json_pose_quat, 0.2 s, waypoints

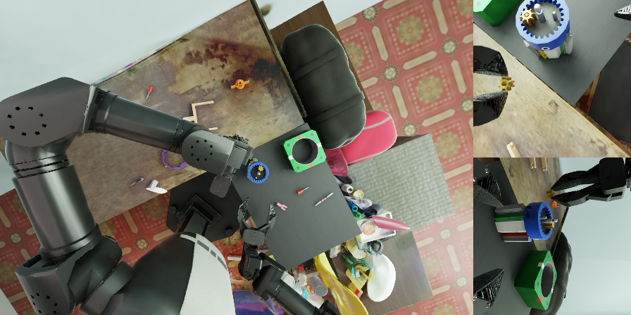R 295 -56 78, 85 46 -25, 48 -88 0, 85. L 398 133 100, 8 -7 -99, -29 95 -9, 21. Camera 416 173 819, -8 -7 -99, 66 -75 0
{"right": {"position": [0.295, -0.056, 0.078], "rotation": [0.152, -0.766, -0.193, -0.593], "gripper": 0.085}, "left": {"position": [0.398, 0.133, 0.100], "rotation": [0.034, -0.147, 0.988, -0.039], "gripper": 0.021}}

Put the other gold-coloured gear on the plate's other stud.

{"right": {"position": [0.295, -0.056, 0.077], "rotation": [0.152, -0.769, -0.196, -0.589]}, "left": {"position": [0.408, 0.063, 0.146], "rotation": [0.035, -0.264, 0.962, -0.053], "gripper": 0.000}}
